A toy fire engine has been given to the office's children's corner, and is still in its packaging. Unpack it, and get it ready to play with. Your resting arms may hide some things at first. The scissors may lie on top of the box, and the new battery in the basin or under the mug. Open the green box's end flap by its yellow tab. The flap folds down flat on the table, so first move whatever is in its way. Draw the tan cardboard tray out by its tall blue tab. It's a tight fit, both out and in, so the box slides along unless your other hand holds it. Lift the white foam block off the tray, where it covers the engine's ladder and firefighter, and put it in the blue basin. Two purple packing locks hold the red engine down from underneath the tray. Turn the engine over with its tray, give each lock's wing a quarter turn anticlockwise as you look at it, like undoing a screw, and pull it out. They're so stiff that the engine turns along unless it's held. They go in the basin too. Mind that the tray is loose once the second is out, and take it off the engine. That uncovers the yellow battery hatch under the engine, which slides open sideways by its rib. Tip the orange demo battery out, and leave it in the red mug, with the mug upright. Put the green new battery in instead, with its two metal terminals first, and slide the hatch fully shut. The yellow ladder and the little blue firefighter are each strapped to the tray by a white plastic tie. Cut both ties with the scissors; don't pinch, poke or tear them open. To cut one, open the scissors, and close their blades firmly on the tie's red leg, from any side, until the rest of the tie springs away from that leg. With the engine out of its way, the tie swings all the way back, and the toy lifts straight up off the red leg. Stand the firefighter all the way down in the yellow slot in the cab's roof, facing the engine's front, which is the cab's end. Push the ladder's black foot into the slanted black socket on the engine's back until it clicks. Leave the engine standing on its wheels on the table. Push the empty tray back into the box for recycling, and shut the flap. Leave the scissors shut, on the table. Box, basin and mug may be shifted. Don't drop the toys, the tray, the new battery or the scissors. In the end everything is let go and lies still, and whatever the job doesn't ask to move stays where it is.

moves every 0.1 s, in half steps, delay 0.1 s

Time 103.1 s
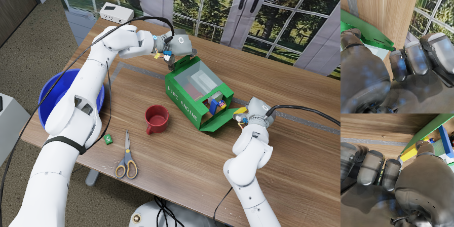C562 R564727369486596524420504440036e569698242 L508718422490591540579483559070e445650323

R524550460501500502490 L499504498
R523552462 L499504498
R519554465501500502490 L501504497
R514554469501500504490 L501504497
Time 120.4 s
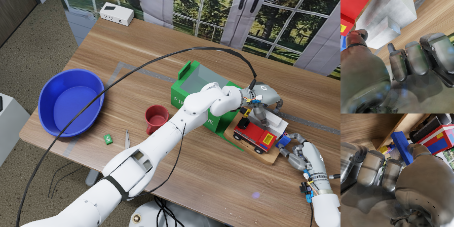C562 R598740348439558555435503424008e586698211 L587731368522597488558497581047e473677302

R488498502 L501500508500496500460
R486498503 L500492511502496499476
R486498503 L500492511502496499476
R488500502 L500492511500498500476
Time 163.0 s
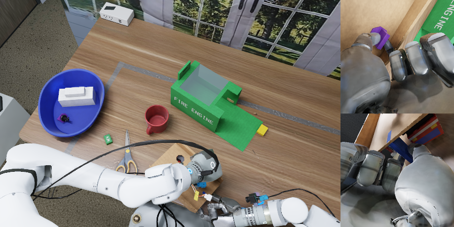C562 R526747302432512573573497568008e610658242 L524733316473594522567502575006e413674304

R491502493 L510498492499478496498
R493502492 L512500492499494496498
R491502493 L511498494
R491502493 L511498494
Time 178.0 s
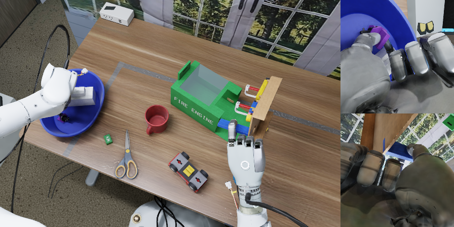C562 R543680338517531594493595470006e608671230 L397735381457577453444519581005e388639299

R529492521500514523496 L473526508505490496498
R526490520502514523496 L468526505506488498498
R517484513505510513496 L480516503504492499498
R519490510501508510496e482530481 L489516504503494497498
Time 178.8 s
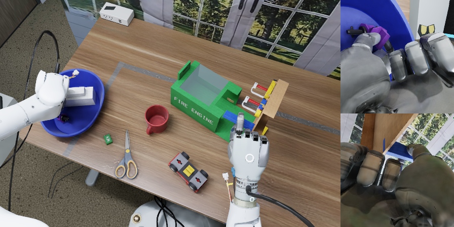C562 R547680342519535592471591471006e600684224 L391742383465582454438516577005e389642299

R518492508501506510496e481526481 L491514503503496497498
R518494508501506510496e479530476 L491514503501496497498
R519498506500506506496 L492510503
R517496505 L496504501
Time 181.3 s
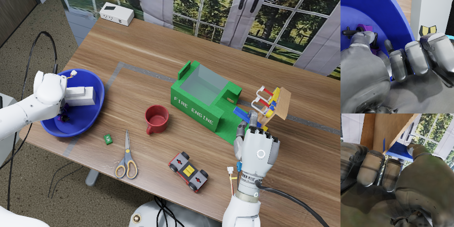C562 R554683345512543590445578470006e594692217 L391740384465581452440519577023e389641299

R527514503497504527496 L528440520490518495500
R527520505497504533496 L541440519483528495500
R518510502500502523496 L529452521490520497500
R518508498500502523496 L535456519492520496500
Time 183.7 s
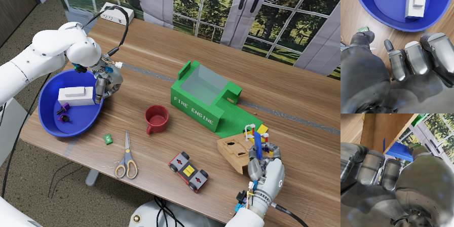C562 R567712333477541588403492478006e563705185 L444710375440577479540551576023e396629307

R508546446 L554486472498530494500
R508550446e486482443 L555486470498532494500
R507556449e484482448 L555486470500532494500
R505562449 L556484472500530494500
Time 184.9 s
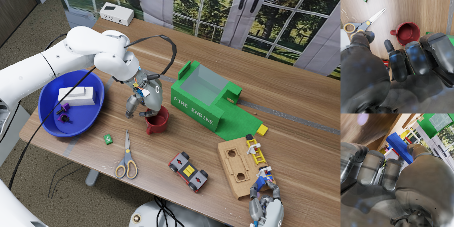C562 R571738310478541588403492479006e559698167 L475704356447584513582547533023e405627315

R494510496 L552488467498530494500
R494508496e481500494 L550488467498530494500
R494508496e478502493 L544490469496528495500
R496508495 L538492476496524495500
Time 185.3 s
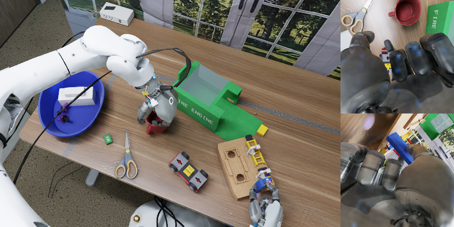C562 R571738310477541588403492479006e557698166 L485702349454586521589544514023e410627318

R499508496 L531494480497518497500
R497506497 L516498490499510498500
R497506497 L514498491499508496500
R497506497 L514498491497510497500
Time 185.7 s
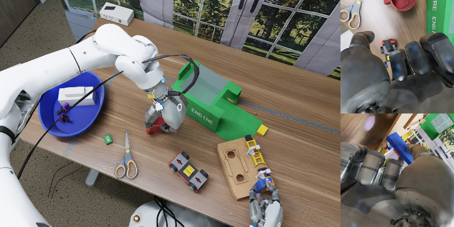C562 R571738310478541588403492479006e556698166 L489701346458587524590542504023e414627320

R495506498 L516500490497510499500
R495506498e486500497 L514500491499508498500
R497506497e484500497 L512498492499506498500
R499506496 L510498492499508498500
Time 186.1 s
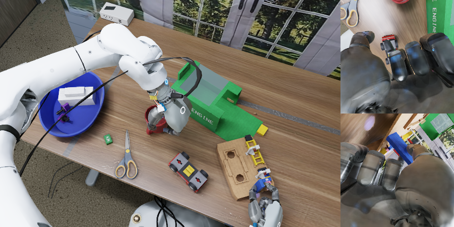C562 R571738310477541588403492479006e555698166 L492701344460588525591541498023e417627321

R499506498 L512500492497508499500
R497506499 L509500495
R497506499 L504500499
R497504499
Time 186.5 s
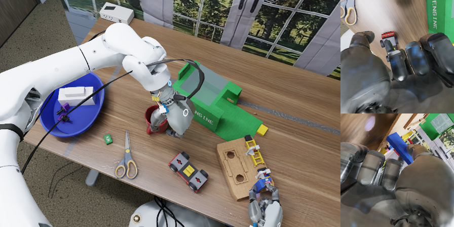C562 R571738310477541588403492479006e554698166 L493701342462589526591541494023e418627321

R497504499
R497504499
R497504499
R497504499
R497504499
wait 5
R500500500500500500524
R500500500500500500524
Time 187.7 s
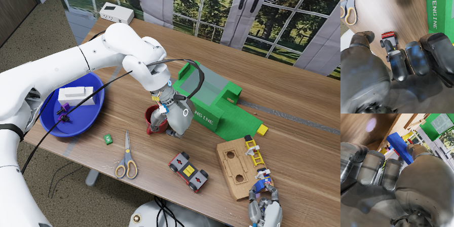C562 R570739310477542588403491479010e554698166 L493701342462589526591541495024e418627321

R500498500500500500514
R503494501
R503494501
R503494501
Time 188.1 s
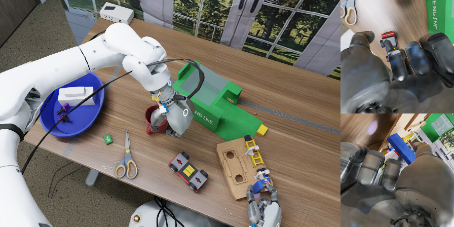C562 R570740310477542588403491479024e555697164 L493701342462589526591541495024e418627321

R503494501
R510482475
R516470450
R515460446498498482500
R508456457495496468500
R500454470495494463500
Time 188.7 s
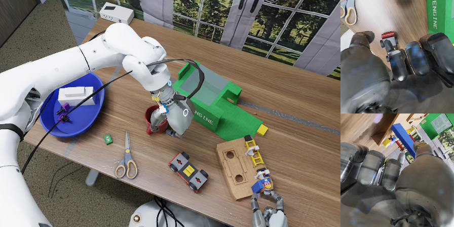C562 R572733301480546586403502477024e557692158 L493701342462589526591541495024e418627321

R494458477495494463500
R490462484497494463500e504484482
R484466491497492463500e500488487
R482472498498492465500
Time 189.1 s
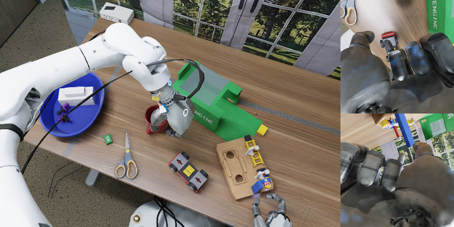C562 R570726297490553584408528472024e560688154 L493701342462589526591541495024e418627321

R480474503498492465500
R475476507500492464500
R474476509500490464500
R471482515500488464500
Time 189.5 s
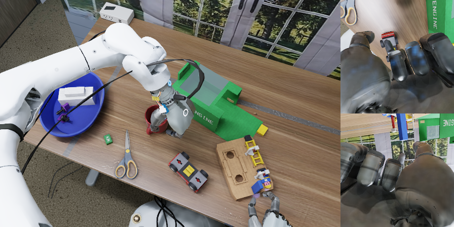C562 R565722298500556583421550465024e562687154 L493701342462589526591541495024e418627321

R471484515502488463500e510508511
R469486515502488465500e509508514
R471492515500488466500
R470492517502486463500
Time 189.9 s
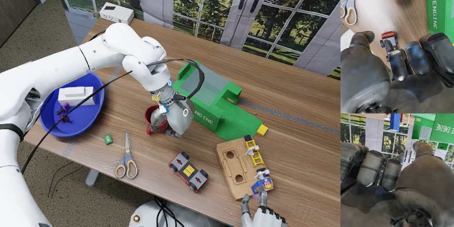C562 R559719300507555583440569459024e566688156 L493701342462589526591541495024e418627321

R470494517502486465500
R469498515502484465500
R469498515502484465500
R471498515504484464500
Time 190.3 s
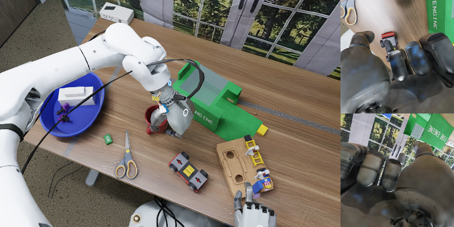C562 R552718303512552585465582455024e571688160 L493701342462589526591541495024e418627321

R473498514505482466500
R486502509501488480500
R487500507503490484500
R483500506503488480500
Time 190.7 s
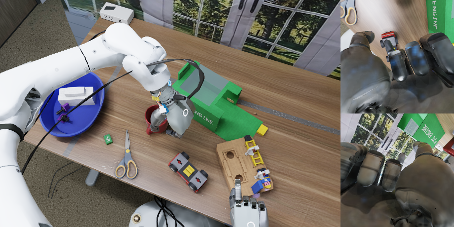C562 R548719304512548587483587454024e576688163 L493701342462589526591541495024e418627321

R483500506503488480500
R489500506502492487500
R489500506502492489508
R487500505503490484508
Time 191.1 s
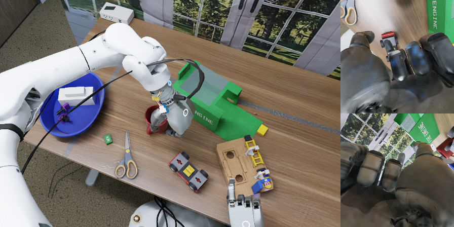C562 R545719305512545588496589455028e579688165 L493701342462589526591541495024e418627321

R487500505504488482500
R489502504503490484500
R495500504501494491500
R497498503
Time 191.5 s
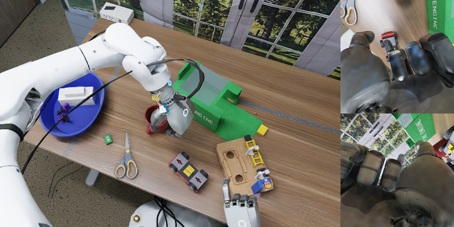C562 R543720306511543590508589456031e582687167 L493701342462589526591541495024e418627321

R499496503
R499496503
R499496503
R499496503
R498496501
R498496501
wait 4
R490500501503490486506
R480504503506482475506
R482510504506478470508
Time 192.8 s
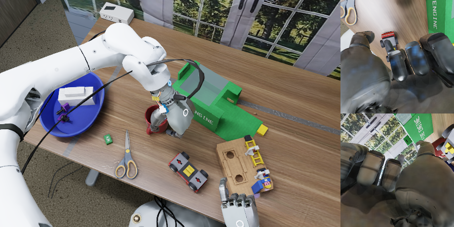C562 R541719306508540591519589459036e584686169 L493701342462589526591541495024e418627321

R484512504506478468507
R486512503506478468509
R485512501504476471506
R485512501505476473508
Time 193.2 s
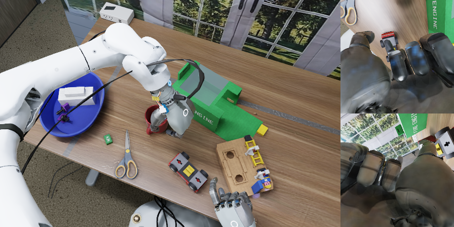C562 R536722306501535593545583468046e591683174 L493701342462589526591541495024e418627321

R488512502507476472506
R490514501507474472508
R492514501507474472506
R492512503508474474508
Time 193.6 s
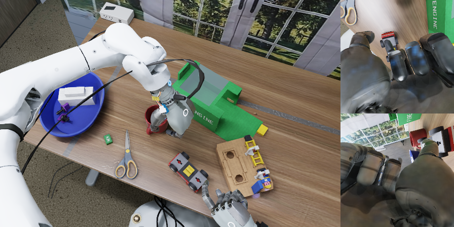C562 R533724305489532594566573483056e597681180 L493701342462589526591541495024e418627321

R492512503508474474506
R497514503510474473507
R497514503510474475506
R498516505508474476507
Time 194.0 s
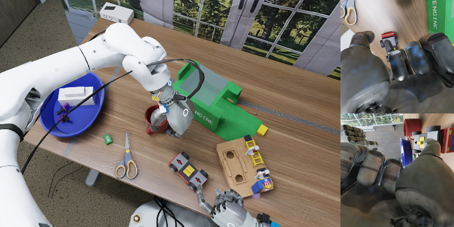C562 R531727305476529593580560502065e601679188 L493701342462589526591541495024e418627321

R498514505508472476505e525486551
R500514506510472475507e526486554
R500516506510472475506
R498516507509472478507
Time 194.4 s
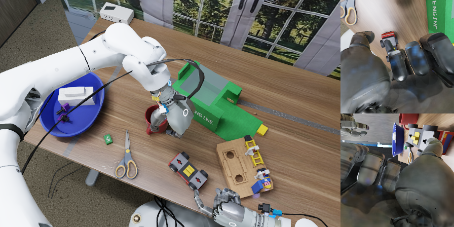C562 R530731304463528588587544523073e605677197 L493701342462589526591541495024e418627321

R500512511510472480505
R502512512512472479507e532462578
R502516512511470477505
R503520509511468477506
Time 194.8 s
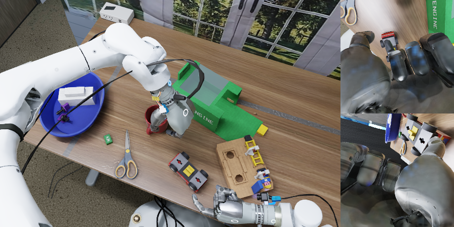C562 R530734306449528581586528543081e609672211 L493701342462589526591541495024e418627321

R501522508511468477500
R507522508511470477500
R505518507508474482500
R506516506507480485500
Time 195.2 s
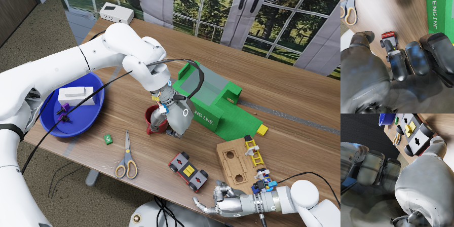C562 R530736308437530572578513562085e613661229 L493701342462589526591541495024e418627321

R508516506505482485500
R505514509506482487500
R506514511508482487500
R507512508505488490500
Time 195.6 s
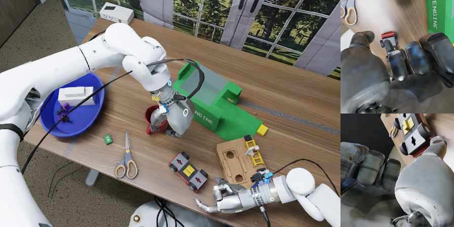C562 R530739310431532565569503572085e612655239 L493701342462589526591541495024e418627321

R506506504502494495500
R504502501
hold
hold
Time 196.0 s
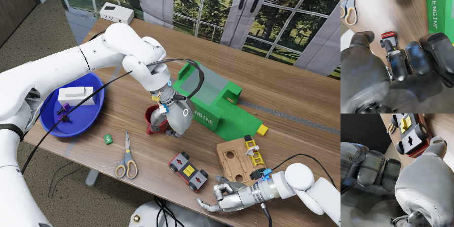C562 R531740310430533564568500574085e611653243 L493701342462589526591541495024e418627321

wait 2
R486504514
R473508527
R465510534
R470512534e474498546
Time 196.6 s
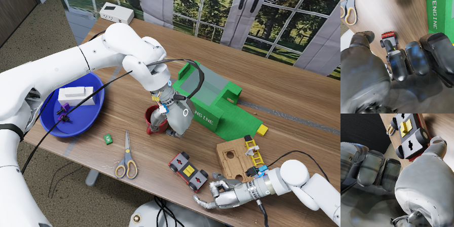C562 R527741314430533563567500574085e609654247 L493701342462589526591541495024e418627321

R482508521500502500460e484492533
R500506506499500498460
R506504500500500500460
R504506499500500500460
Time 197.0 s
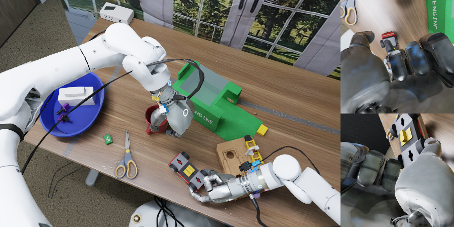C562 R524741317430532564567501574067e606654251 L493701342462589526591541495024e418627321

R504506499499500498460
R501484497501506502490
R501464497502512506490
R497458497505522513490
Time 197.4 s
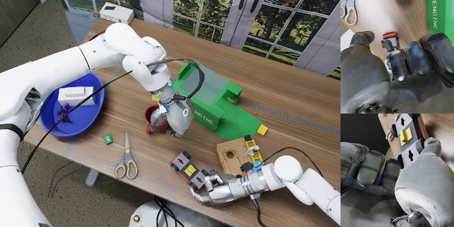C562 R525739317433531567571501571067e608653248 L493701342462589526591541495024e418627321

R489462500508528516490e525486457
R489472493509528518490e521496457 L515500484501500497500
R488476491507528519490 L529500468502500495500
R490478495507530521490 L536502459504502492500
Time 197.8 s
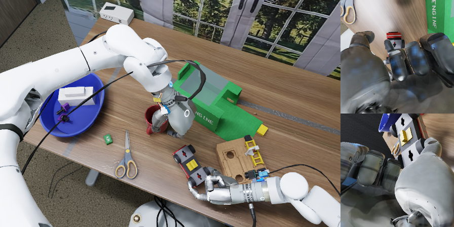C562 R524732318446519582584506554067e613652240 L496701340463589526592539495024e418627321

R487480494507530521490 L536504459502502495500
R485484495507528521490 L539504461501502496500
R483484495508528523490 L540506462
R484484497508528523490 L543508465499504498500
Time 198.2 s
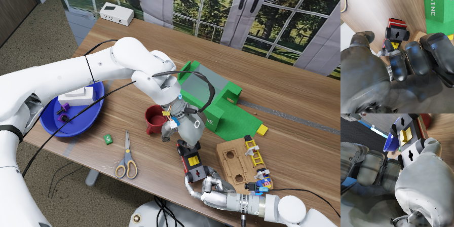C562 R523729319463506593592515536067e614656232 L504702333466590527593536496024e419628322

R487486498506530523490 L544512467498506501500
R485484501506530523490 L543514472
R482484498506528523490 L542516474499502503500
R484490497505516515490 L524512485
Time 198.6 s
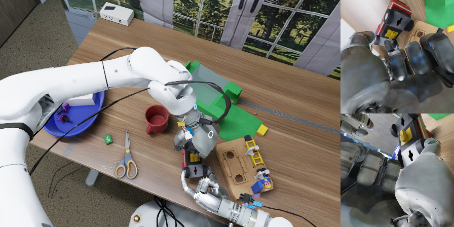C562 R521726320484497599595528517067e612663229 L513704327466590528593537493024e424629323

R487492498503514514490 L522514490497500503500
R492488503505518513490 L524514491
R489490500505516513490 L528516488
R490494497501510510490 L514510493
